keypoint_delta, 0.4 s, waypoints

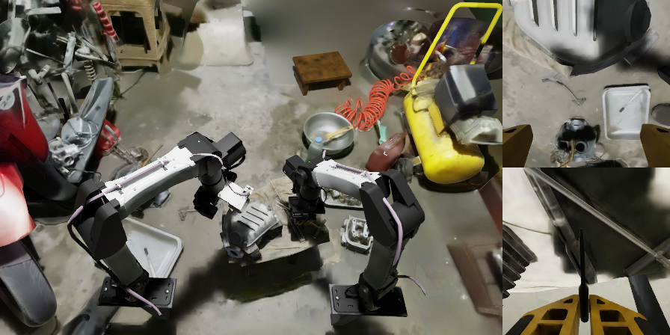R 178 910 415, -2 98 -17, 100 3 6, 5. L -78 776 419, 9 99 5, -44 9 -89, 78. Camera 985, 1 83 56, 100 -2 0

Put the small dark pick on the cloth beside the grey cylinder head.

R394504595484500527470501507 L500500500498501496502500504
